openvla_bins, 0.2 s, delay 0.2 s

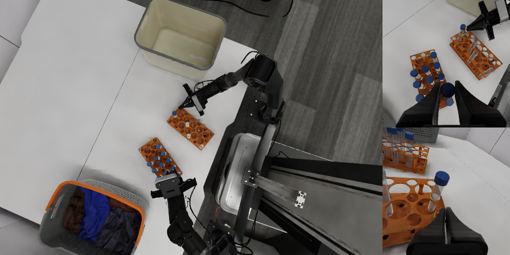R -47 -98 981, -84 43 34, -51 -84 -19, 0. L -74 174 788, -19 -54 82, 96 -27 4, 20. Camera 1033, 1 -12 -99

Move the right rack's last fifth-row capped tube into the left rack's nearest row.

129 128 129 128 128 128 0 126 141 141 128 128 122 21
